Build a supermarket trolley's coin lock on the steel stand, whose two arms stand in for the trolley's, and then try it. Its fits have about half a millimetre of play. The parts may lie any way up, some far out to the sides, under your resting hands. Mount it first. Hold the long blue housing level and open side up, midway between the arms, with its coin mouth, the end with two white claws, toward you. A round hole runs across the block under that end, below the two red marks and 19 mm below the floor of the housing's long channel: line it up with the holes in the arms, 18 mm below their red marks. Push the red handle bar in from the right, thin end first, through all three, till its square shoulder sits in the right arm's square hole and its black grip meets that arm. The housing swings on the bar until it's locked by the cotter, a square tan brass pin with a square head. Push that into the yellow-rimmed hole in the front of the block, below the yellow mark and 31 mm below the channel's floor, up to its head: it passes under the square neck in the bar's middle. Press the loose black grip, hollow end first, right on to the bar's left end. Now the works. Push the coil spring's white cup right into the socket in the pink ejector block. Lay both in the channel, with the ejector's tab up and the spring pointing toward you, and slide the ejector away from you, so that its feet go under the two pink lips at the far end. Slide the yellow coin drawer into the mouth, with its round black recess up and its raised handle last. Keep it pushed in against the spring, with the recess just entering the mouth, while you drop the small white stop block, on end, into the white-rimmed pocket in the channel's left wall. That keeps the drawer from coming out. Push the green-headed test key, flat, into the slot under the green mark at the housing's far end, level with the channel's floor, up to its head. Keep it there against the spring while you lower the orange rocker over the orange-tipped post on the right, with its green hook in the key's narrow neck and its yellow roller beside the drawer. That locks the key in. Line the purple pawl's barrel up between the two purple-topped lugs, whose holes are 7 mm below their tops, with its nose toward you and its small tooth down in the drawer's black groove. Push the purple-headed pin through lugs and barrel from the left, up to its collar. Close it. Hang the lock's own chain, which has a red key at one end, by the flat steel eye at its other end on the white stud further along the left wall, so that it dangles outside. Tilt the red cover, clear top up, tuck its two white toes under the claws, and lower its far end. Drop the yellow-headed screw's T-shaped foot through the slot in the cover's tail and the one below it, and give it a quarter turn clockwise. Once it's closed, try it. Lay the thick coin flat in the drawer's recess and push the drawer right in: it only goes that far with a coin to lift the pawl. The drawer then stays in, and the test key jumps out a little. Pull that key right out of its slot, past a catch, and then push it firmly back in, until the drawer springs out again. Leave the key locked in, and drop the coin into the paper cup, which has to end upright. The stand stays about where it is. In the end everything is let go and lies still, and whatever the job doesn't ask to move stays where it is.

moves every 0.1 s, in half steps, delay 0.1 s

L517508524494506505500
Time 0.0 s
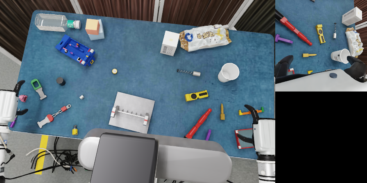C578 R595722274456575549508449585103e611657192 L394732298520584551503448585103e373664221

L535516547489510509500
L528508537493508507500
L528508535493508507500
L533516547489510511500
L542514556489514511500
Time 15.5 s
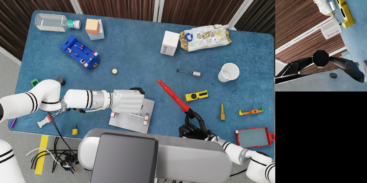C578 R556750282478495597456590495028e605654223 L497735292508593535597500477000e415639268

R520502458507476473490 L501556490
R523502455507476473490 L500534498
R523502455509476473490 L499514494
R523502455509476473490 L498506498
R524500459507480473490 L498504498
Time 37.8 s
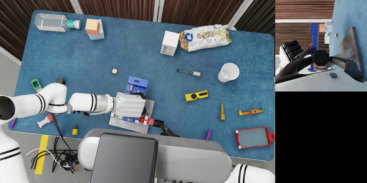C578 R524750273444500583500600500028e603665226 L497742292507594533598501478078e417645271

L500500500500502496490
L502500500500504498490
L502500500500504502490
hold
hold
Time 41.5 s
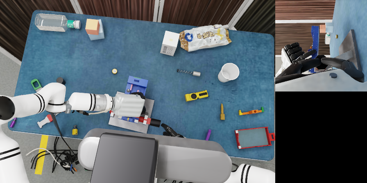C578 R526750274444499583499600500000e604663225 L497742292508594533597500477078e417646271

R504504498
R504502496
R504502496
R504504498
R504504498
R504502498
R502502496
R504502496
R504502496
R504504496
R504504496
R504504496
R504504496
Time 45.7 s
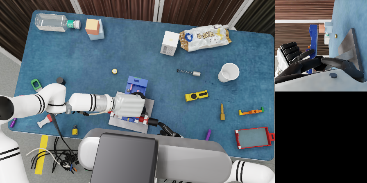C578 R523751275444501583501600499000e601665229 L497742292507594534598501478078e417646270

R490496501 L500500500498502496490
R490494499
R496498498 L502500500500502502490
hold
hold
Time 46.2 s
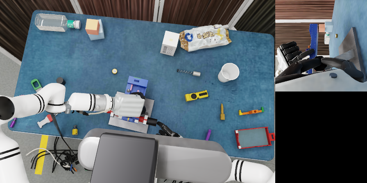C578 R522751276444500583500600500000e601664230 L497742292508594533597500477078e417646270

hold
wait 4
R528500495497500494500
R557500492497498490500
R560506496497500488500
R564510499494498481500
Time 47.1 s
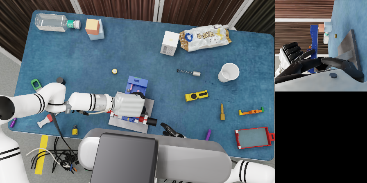C578 R528750274443503582503600498000e601657230 L497742292508594533597500477078e417646271

R572510500493494473500
R573510504495496472500
R571508502493496473514
R579508502491496469507
R569508505495498474500
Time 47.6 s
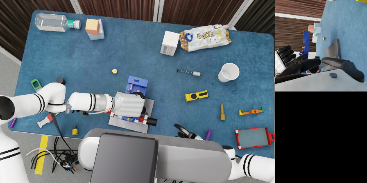C578 R541751273440520578523597493003e596644235 L497742292508594533597500477078e417646271

R569508505495496472505
R579508502490494467505
R565504507493498475500
R565504507495498474507
R575506504492494467507
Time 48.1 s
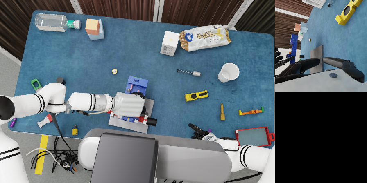C578 R555753273442537572544589489005e586634241 L497742292508594533597500477078e417646271

R559504506495498474505
R555504504495498474507
R567506503490494467507
R577506506490494459509
R573506506492494459508
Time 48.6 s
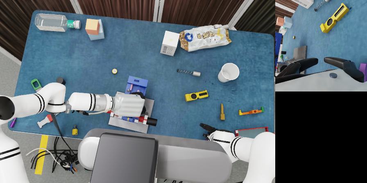C578 R569755274449556565566574487012e576631247 L497742292508594533597500477078e417646271

R565506505490492461510
R563504505490492461508
R557504508492494461510
R553504506492492461508
R547504507490492461508
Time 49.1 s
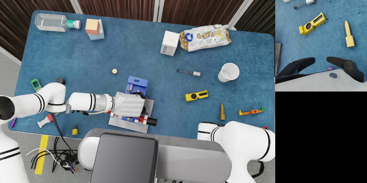C578 R583758274468577555589545488023e562639255 L497742292508594533597500477078e417646271

R545502509490492459507
R541502512492492461505
R539502510492492461500
R537504510492492461500
R534506512492492463500
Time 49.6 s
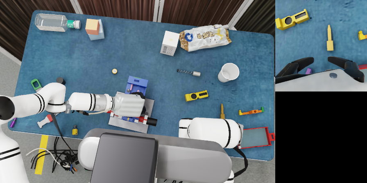C578 R591760276492589544599512494027e549651259 L497742292508594533597500477078e417646271

R524510514495496476500
R514512515501500490500
R513512511501502494500
R513510507
R511506507
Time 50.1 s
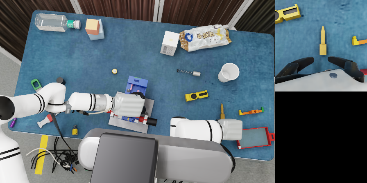C578 R593765279500591542600502496027e544662260 L497742292508594533597500477078e417646271

R511506507
R511506507
R511504505502502496500
R510500503
R510496501
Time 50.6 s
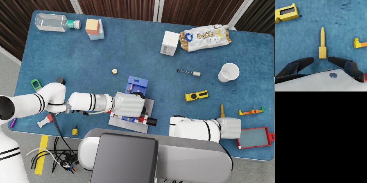C578 R594767280500591542600502497027e544666259 L497742292508594533597500477078e417646271

R512494499
R510494499
R510494499
R510494501
R508494501
R508494501
R508494501
R510494501
R510494499
R508494499
R508494501
R508492501
R508492501
R511508509
R514522519502502496500
R514524517502504496500
R511516513
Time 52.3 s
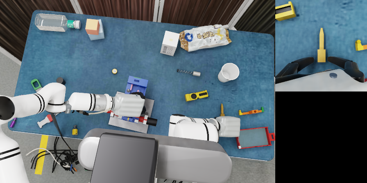C578 R594772282501591542600501496027e544670258 L497742292508594533597500477078e417646271

R511504507502502496470
R510498501502502496470
R510494501500502496489
R510494501500502498489
R508494501502502498489
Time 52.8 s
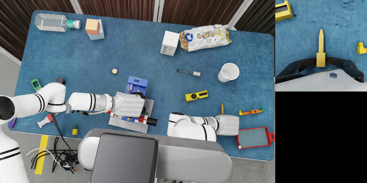C578 R595773283502591542600500496015e544672258 L497742292508594533597500477078e417646271

R508474499
R508454499
R509432505
R507422505
R506448503
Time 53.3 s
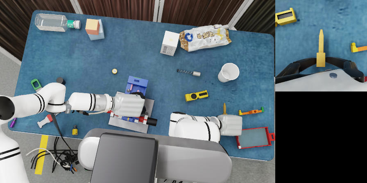C578 R595762283502591542600500496015e544665259 L497742292508594533597500477078e417646271

R506480503
R506494501
R506494501
R508494501
R508494501
R508492501
R508492501
R508492503
R508492503
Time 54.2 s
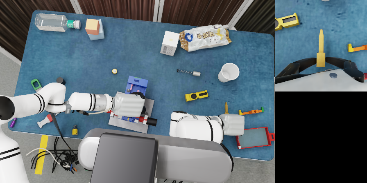C578 R595761283502591542600500496015e545659260 L497742292508594533597500477078e417646271

R508492503
R508492503
R508492503
R493502493503504510490
R478512480504504522490
R458514466503504532490
R450510461504504536490
R444494464504502538490
R438482466504502536490
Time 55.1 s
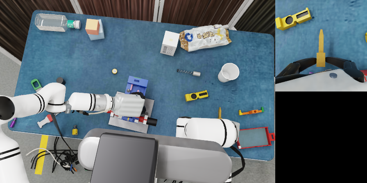C578 R585762275479586546596527493015e550649259 L497742292508594533597500477078e417646271

R462484480502502522490
R458492482502500522490
R444492480505502528490
R453496479503502524490
R454498481502502522490
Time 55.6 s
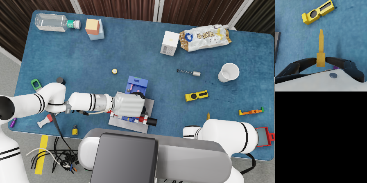C578 R572760270461578550588548493015e556639256 L497742292508594533597500477078e417646271

R442500480503502526490
R444500482503502524490
R446500482503502524490
R438500483503502526490
R438500483503502524490
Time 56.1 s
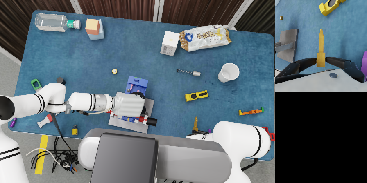C578 R557760266447566553575566493015e561636255 L497742292508594533597500477078e417646271

R438500485503502524490
R434500485503502526490
R430500485503502526490
R430500485503500524490
R428500486503500524490
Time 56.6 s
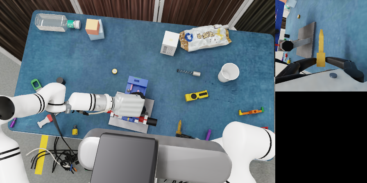C578 R540760263435551556558581494015e566639254 L497742292508594533597500477078e417646271

R428500486503502524490
R457500491501500514490
R457502491501500514490
R443502492504502520490
R426502488503502524490
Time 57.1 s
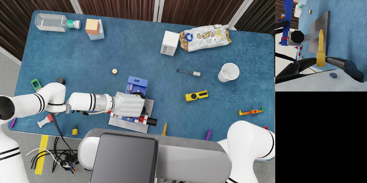C578 R525760260428537558543590496015e571646254 L497742292508594533597500477078e417646271

R457502493501500514490
R457504495503500514490
R443506494504502520490
R426504490503502524490
R457502497501502514490
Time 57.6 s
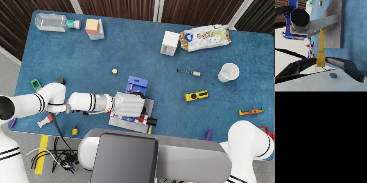C578 R510761258423523560527596497015e574658254 L497742292508594533597500477078e417646271

R458492499501502514490
R445484498504504520490
R435482493504502522490
R461490494501502512490
R455478497501502514490
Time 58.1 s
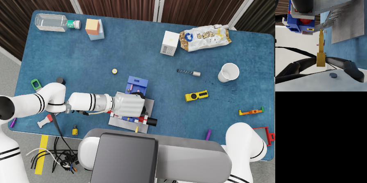C578 R498758256422511561513599499015e575667253 L497742292508594533597500477078e417646271

R441466498504502522490
R454474501504500518490
R485490510501502506490
R498496516
R496494517500500502490e513502493
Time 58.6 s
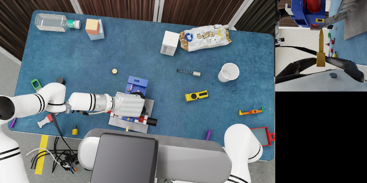C578 R489753257422502562502600500015e575671252 L497742292508594533597500477078e417646271

R496494517e517506490
R499498512
R501498506
hold
hold
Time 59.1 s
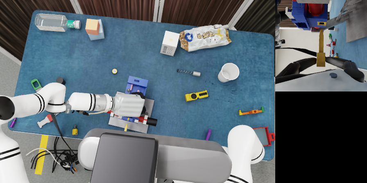C578 R488752259421501562502600501015e576671251 L497742292508594533597500477078e417646271

hold
hold
L500500500500500500507
hold
hold
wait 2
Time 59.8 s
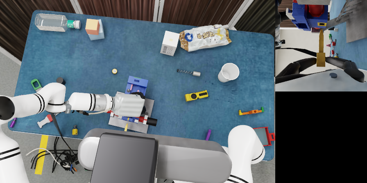C578 R489752259422501562502600501015e577671251 L497742292508594533597500477078e417646271

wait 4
R503502506502502502490
R505504512
R505506510500504502490
R505502510
R503502510
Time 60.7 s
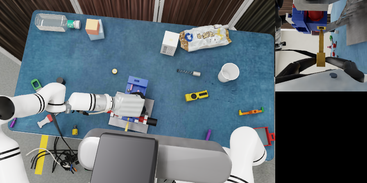C578 R489752261423499563500600502015e578672250 L497742292508594533597500477078e417646271

R503500512
R501500512
R501500506e504502498
Re504506496
hold
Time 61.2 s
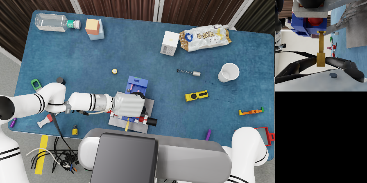C578 R490753263423499564500600502015e579671250 L497742292508594533597500477078e417646271

hold
hold
R498500504500500500507
R499500510
R501498514
R503498514
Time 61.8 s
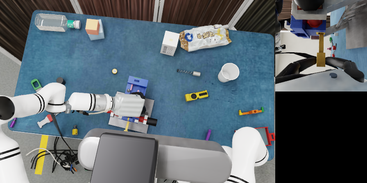C578 R490753264423499564500600501015e579671250 L497742292508594533597500477078e417646271

R503500512
R503500512
R503502512
R503502514
R503502510
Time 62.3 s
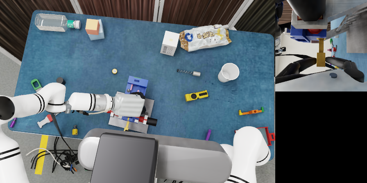C578 R491753267423499564499600501015e579669250 L497742292508594533597500477078e417646270

R503500506
R502500504
R502500504
R503502506
R502502504
R502500504
R502500504
R502502504
R502502504
R502500504
R502500504
R502502504
R503500506 L500498500502500500500
R503500508 L500498498504500500500
R503500508
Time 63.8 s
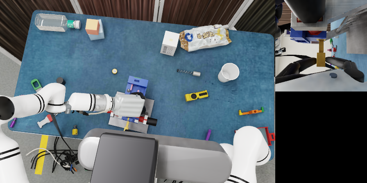C578 R491753267423499564499600501015e579668250 L497742292508594535597500477078e417646270

R503502510
R503502510 L500502502496500500500
R505502510 L500504502490500501500
R505502510 L502502502494502503500
R505500512
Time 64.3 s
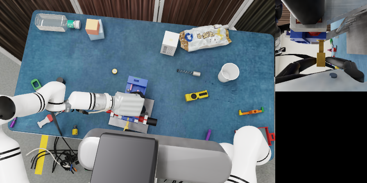C578 R490753267423499563499600501015e579668250 L496742292507595530597500477078e417646271

R505500512 L502500500504500500500
R505502512 L500500498506500499500
R505502510
R505500510
R505500510
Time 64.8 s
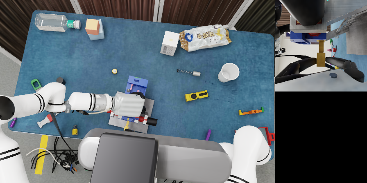C578 R491753267423499563499600501015e579667251 L497742292507594533597500477078e417646271

R503500510
R503500510
R505500510
R505500508
R503500508
R503500510
R503500510
R503500508
R503500510
R503500510
R503500508 L500502500
R503500508 L500504500
R503500510 L500504500
R503500510 L500504500
R503500510 L500504500
R503500510 L500504500
R503500510
R503500510
R503500510
R503500510
R503500510
R503500510
R503500510
R503500510
R503500510
R503500510
R503500510
R505500510
R505498512 L500502500
R503498512
R501500514
R503502514
R505504513
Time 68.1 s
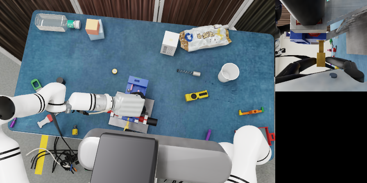C578 R491753267423499563499600500015e578667251 L497742292508594533597500477078e417646271

R506502515
R508500515
R508500517
R506500517
R506500517
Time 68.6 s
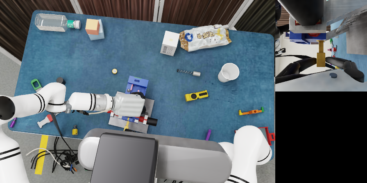C578 R491753267422499563499600500015e579667251 L497742292508594533597500477078e417646271

R506500517
R506500517
R508500517
R508500517
R506500517
R506500517
R508500517
R508500517
R506500517
R506500517
R508500517
R508500517
R508500517506502497500 L500500500502500500500
R508502515508502497500 L500498498
R507502513510502495500 L498498498504500500500
R507502513508502495500 L498496498
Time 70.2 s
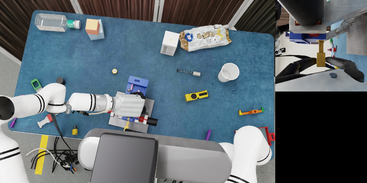C578 R491753268422498563500600502015e579668250 L497742292508593535597500477078e417646270

R507502513508502497500 L498498498504500500500
R505502513508502497500 L498498498
R505500513506502497500
R505500513
R505500513
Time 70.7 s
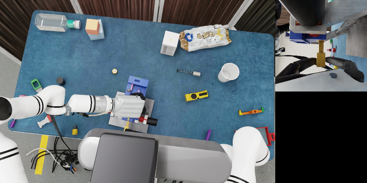C578 R491753268422498562501600505015e579670250 L497742292508593537597500477078e415646270

R505498513
R507500513
R507500513
R507500513
R507500513
R507500513
R507500513
R507500513
R507500513
R507500513
R505498508500504498500
R504498504
R504498500500502500500 L500502500498500500500
R504498496 L500502502496500500500
R502500496498500500500
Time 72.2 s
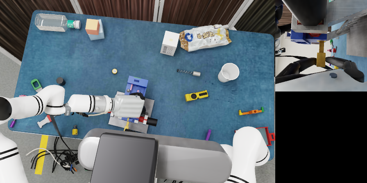C578 R491753267423498563500600504015e579670250 L497742292508593535597500478078e415646270

R502500496
R502500502
R504500504
R505500506
R505502510
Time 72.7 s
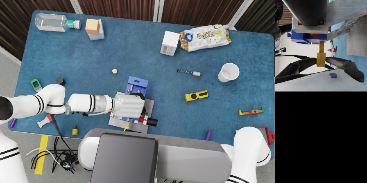C578 R491752267422498563500600503015e579669250 L497742291508594534597500477078e416646270

R505502512
R505500512
R505500512
R505500512
R505502512
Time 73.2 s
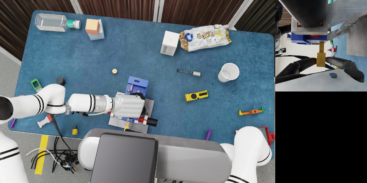C578 R491752267422498563500600502015e579668250 L497742292508594534597500477078e416646270

R505502512
R507500509
R507500509
R507500509
R505502510
R505502510
R505500508
R505500508
R505502508
R505502508
R505500508
R505500508
R505502508
R505502508
R505500508
R505500508
R505502510
R507502511
R507500513
R509500513
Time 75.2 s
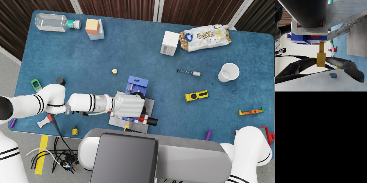C578 R491752268422498562499600502015e579668250 L497742292508593535597500477078e416646270

R509502513
R507502513
R507502513
R507502513
R507502513
R507502513
R507502513
R507502513
R507502513
R507502513
R507502513
R507502513
R507502513
R507502509
R505502508
R502502504
R502502500
